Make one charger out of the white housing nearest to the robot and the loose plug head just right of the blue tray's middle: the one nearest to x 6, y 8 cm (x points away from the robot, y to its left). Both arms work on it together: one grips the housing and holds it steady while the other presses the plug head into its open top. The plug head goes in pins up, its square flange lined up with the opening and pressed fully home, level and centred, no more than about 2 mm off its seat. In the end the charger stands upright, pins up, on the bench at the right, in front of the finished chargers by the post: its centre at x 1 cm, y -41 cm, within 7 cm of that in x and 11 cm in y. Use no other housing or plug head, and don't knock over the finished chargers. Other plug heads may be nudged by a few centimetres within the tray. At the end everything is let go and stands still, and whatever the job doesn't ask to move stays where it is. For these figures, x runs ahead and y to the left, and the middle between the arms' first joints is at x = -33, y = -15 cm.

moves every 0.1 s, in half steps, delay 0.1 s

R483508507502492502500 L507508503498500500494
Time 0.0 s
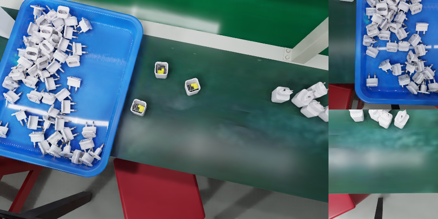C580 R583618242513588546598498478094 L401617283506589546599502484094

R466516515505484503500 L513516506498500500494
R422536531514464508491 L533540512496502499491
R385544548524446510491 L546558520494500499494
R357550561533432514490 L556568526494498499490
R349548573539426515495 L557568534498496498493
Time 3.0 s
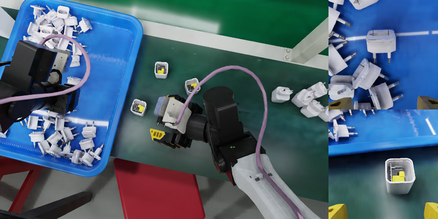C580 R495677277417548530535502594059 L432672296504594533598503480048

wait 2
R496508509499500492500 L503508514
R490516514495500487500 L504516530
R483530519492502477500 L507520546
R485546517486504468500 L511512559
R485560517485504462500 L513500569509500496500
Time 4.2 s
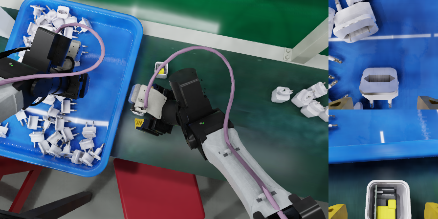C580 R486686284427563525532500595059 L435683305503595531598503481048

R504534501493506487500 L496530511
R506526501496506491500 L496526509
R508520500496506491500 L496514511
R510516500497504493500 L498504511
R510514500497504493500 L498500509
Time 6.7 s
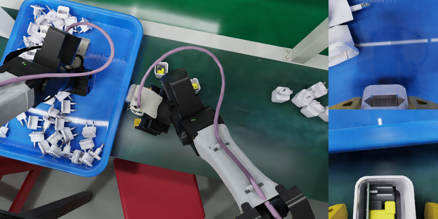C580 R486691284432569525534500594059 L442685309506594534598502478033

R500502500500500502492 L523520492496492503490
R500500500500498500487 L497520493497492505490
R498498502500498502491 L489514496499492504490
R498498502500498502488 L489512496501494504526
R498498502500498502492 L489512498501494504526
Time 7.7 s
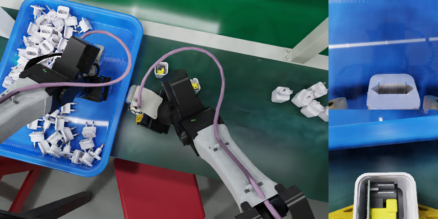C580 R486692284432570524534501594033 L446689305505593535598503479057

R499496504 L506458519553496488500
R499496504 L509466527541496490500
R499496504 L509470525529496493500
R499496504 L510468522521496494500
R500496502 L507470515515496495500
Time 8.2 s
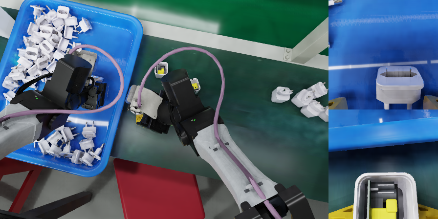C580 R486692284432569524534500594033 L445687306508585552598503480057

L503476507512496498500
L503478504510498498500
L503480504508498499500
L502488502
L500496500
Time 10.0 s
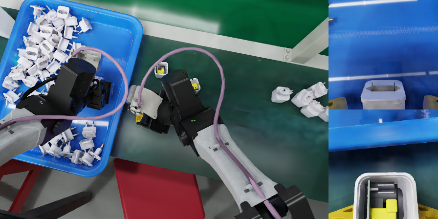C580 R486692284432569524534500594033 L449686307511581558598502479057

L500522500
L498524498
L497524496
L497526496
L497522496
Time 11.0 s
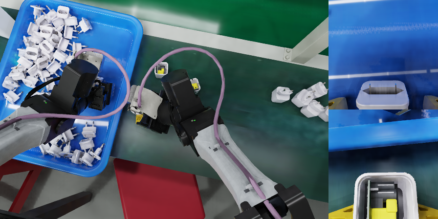C580 R486692284432569524534500594033 L449689307510582557598503479057

L500500500500502500460
L500500500500502500460
L500500500500502500468
L502500500500502498468
L502500500500502498468
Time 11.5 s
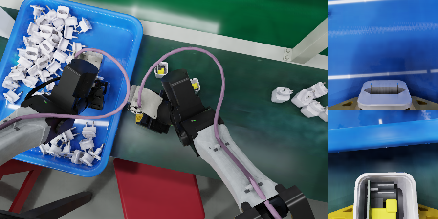C580 R486691284432569524534500594033 L449689307510582557598503479033

R500496500 L504482497
R500490500 L506464497
R500474500 L510416488484498489490
R500460500 L517366481472494479490
R502448498 L527342471455486464490
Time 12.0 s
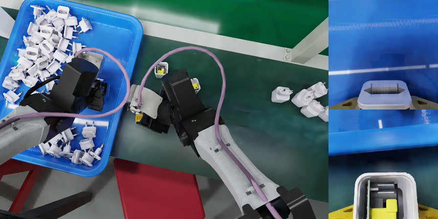C580 R486690284432569525534500594033 L450686306511584553598501479033

R500440498498502498490 L522352453436480453490
R500436498498504498490 L509404427416474453490
R499436496498506498490 L505446406402472453490
R500442488498510498490 L511468398395468452490
R499446484497512496490 L520476403393466451490
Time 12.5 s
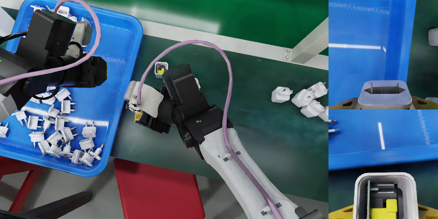C580 R486678283432568526535500594033 L456662303532590528595468496033

R498454478497514496490 L528470411395462452490
R501466471495516497490 L534458420399460452490
R504484469493516495490 L539452428400458454490
R505496471493518495490 L542452433400458454490
R504504479493514495490 L546452441398458456490
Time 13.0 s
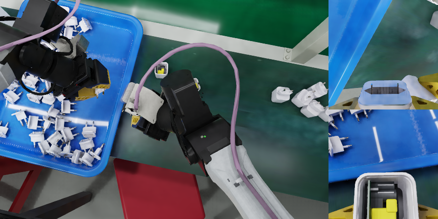C580 R486668279433568531541499591033 L463660289555583488579454540033

R502506487495512497490 L547452446397458458490
R500506498498508498490 L548452452399460462490
R500506500500506498490 L545452459402462465490
R496504503 L538456464411470472490
R496502503 L533466467420476476490
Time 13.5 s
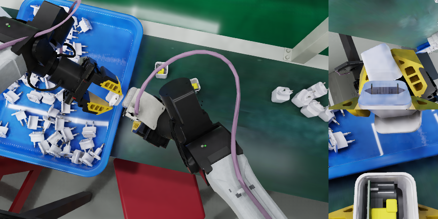C580 R487668276436570532546501589033 L473654280575556466557470576033

R494500503 L525472473435482482490
R494500503 L518474476449486487490
L513476483464490491490
L510478488474494493490
L506482489478496494490
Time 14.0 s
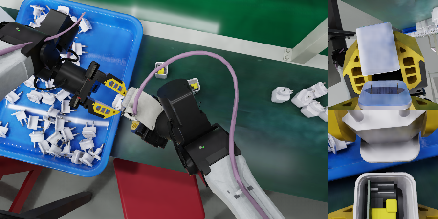C580 R486668276436569534547500589033 L477651278583541461548487587033

L502484489481498495490
L502484487483498495490
L502486487483498497490
L500486490485498497490
L500490490487498498490
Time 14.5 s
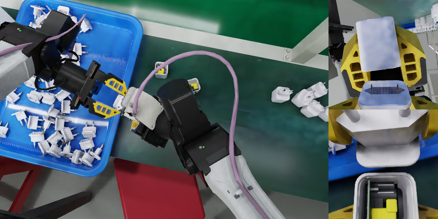C580 R486668276436569534547500588033 L477650277584538460546490588033

L499492494492500500490
L499496496
hold
hold
hold
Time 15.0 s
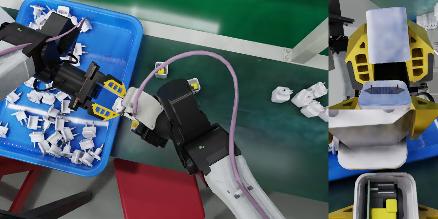C580 R486668276436569534547500588033 L477648276584535459546495589033

L501500504
L501500504
hold
hold
hold
hold
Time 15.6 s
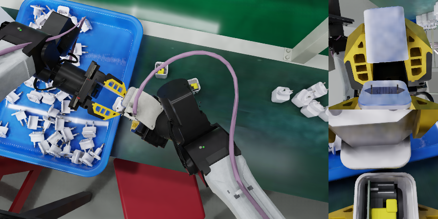C580 R486668276436569534547500588033 L477648276584535459546494589033

hold
L510504500502500500490
L520506498504498499490
L532508496
L537512493504498497490
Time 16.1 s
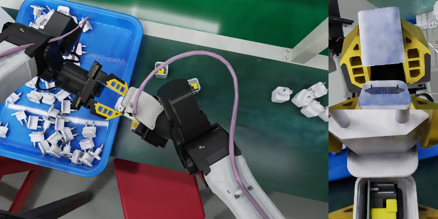C580 R486668276436569534547500588033 L479649276584535459547493588033

L531502492506496497490
L522494496507496497490
L510486500507496497490
L504484501506496497490
L500486500504496497490
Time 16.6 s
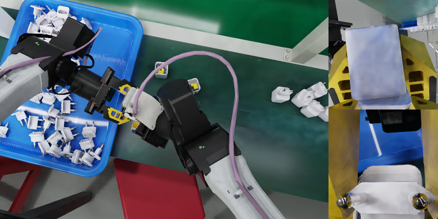C580 R487668276437570534547500588033 L484653275584535459547492588033

L497486496
L497486496
L497486496
L498486498
L498488498
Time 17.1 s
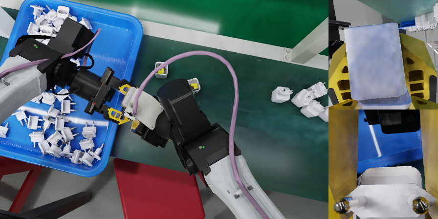C580 R486668276437569534547499588033 L484652275585535460545491589033

L500496498
hold
hold
hold
hold
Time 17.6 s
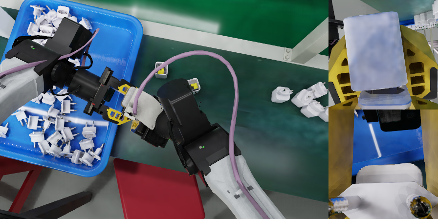C580 R486668276436569534547499588033 L484651274585535461545491589033

L500506500500502502490
L500512500
L500516502
L500520502
L502522498
L504522491
L505520485
L507514482
L506506487496502499490
R501494504 L506502491489502498490
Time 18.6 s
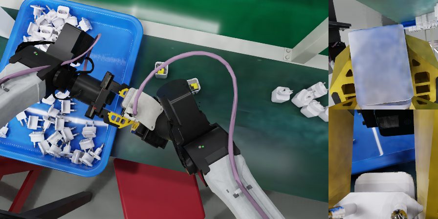C580 R486669275436570532546501589033 L484653273585535461545490589033

R499490506 L503506495479502498490
R500486508505502503490 L501512496471502497490
R498478509507502505490 L498522500472500501490
R494472511509500506490 L494532503475500507490
R494470511509500506490 L493532505483502509490
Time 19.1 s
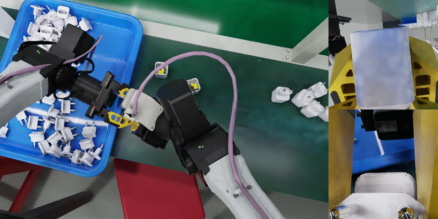C580 R486669275436570532546501589033 L484653273586531458545496589033

R494468511509500506490 L493532507488502510490
R498480511507502503490 L497516507490502502490
R500494508504502501490 L501500506493502493490
R500492508 L501502506493500493490
R499492506 L501502506493500493490
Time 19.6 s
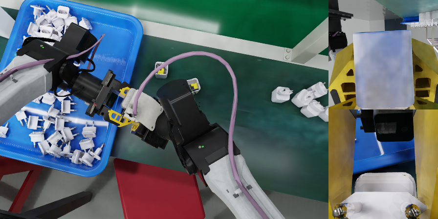C580 R486669275436570532546501589033 L484653273585529456546500589033

R501494506 L501504506493500495490
R501494506 L501504506493500495490
R501494506 L501504506493500495490
R501494504 L503504506493500495490
R501494504 L503504504495500497490
R501494504 L503504504
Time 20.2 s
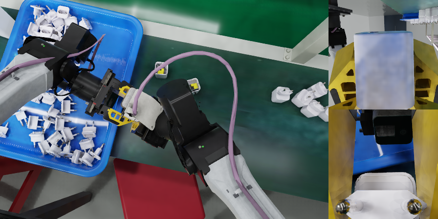C580 R486669276436570533546500589033 L484653273586526456546501589033

R500494502 L500504502
R498494502
R498494500
R498494500
R498494500
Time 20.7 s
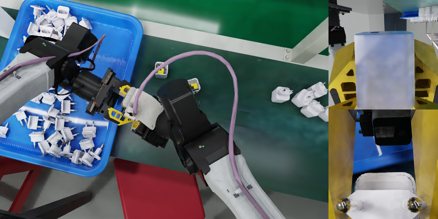C580 R487669276437570533547500588033 L484653274586525455546501589033

R498496500
R498496500
R498496500
R498496500
R498496500
R500498500 L500502500
R500500500 L500500500
L500500500500500502522
L500500500500500502522
L500500500500500502520
R504506491
R504508491
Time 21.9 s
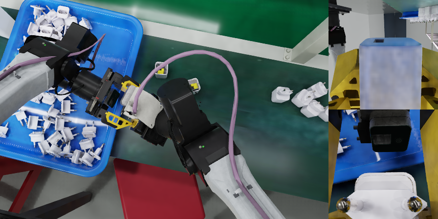C580 R486668278436568536547499588033 L484653274586525456546501589053

R504508491
R504508491
R514508487494500499490 L490498510503498504500
R523508483492500500490 L481496520507494505500
R550508474492502500490 L456490545516486509500
R570506471494506501490 L431488566523478514500
R608508468496514501490 L417478579530474519500
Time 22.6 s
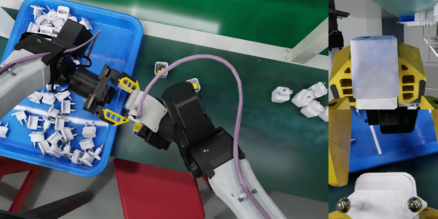C580 R489669274436569534548501588033 L481654277586529459542501591053

R628506468498518500490 L417468579536474520500
R649508472502526500490 L430462562534478518500
R660508476504532499490 L443464551532482516500
R667514479504538499490 L460472536525488512500
R668516483504542499490 L471478530520490508500
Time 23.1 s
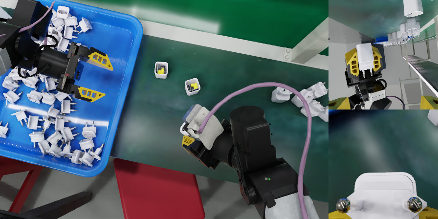C580 R519670267444570545565503576033 L468653291587544478528492596053

R666526485502544500490 L483478517515494505500
R664536484502544500490 L490476512513496502500
R648554484502538500490 L494472509512498500500
R632568485502532500490 L494470509512498498500
R590574493502520500490 L495470507512498498500
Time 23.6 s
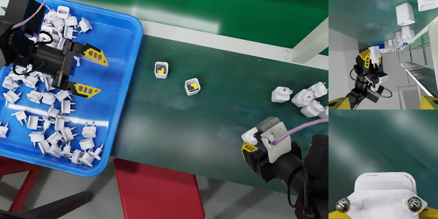C580 R553676262463569562587503549033 L466654293586548481527490596053

R559580499502512500490 L495474505510498498500
R525568503 L495476505510498498500
R511552506 L497484505508498499500
R504530509506496499490 L499494504
R503524507506496499490
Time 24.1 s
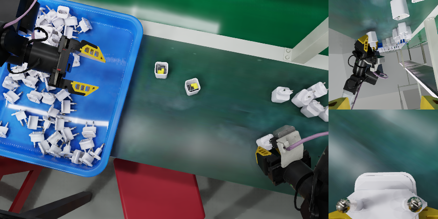C580 R563688261469570565591503541033 L466650294586548484526486596053

R502526502 L500506500
R502530498 L500506498
R501526496 L500504498
R499522496 L499506496
R499518494 L499504496
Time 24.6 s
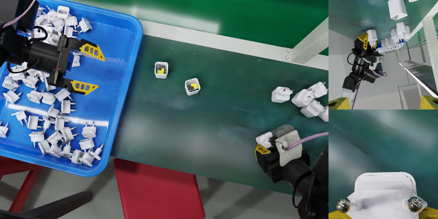C580 R563690262469567567591500542033 L466650294586548485525484595053

R499520494494498501490 L499504496
R500520492494498501490 L499504496
R500520492493498503490 L500504498
R499518494494498503490
R499512496
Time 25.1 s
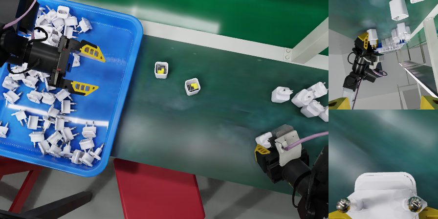C580 R563691262468568566591501542033 L466651294586548484525485596053

R500504498
hold
hold
hold
hold
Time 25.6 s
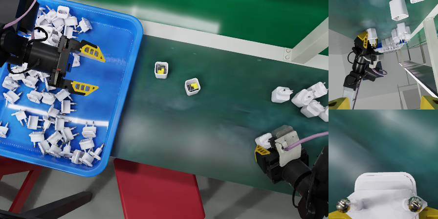C580 R563692262467568566590502543033 L466651294586548484525485596053

R500502498498502498528
R500502498498502498528
R502502498498502498524
hold
hold
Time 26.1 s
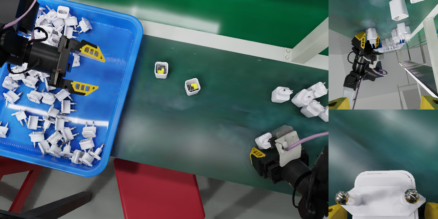C580 R563692262467568566590502543059 L466651294586548484525485596053

hold
R508494486
R514488475
R528464452
R536442434
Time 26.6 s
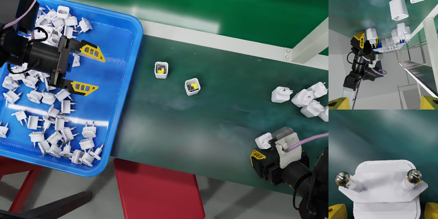C580 R563692260468569564591503542059 L466651294586548484525485596053

R527430436
R509434441501492504500
R493458452495488507500
R490468469496490509500
R491476483499492506500
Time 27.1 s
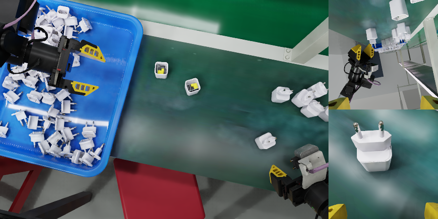C580 R571681250472570566592500539059 L466651294586548484525485596053

R491480494503492506500
R492480500505494503500
R495478505507496503500
R497478507509496502500
R500476508509496502500
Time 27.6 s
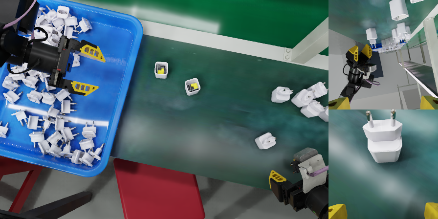C580 R570681247469571563591503541059 L466651294586548484525485596053

R500478508508496500500
R499486506506498501500
R496494503
hold
hold
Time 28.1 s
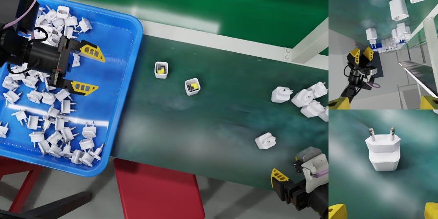C580 R570678249468568565591502542059 L466651294586548484525485596053

hold
hold
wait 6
R502504498
R502504498
R500504498
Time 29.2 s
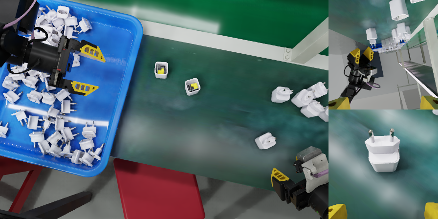C580 R570678249468568566591502542059 L466651294586548484525485596053

hold
hold
hold
hold
hold
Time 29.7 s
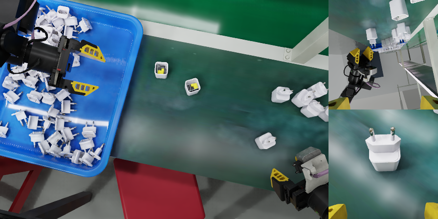C580 R570678249468568566591502542059 L466651294586548484525485596053

hold
hold
hold
hold
hold
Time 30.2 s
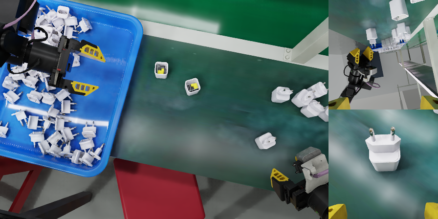C580 R570678249468568566591502542059 L466651294586548484525485596053

done
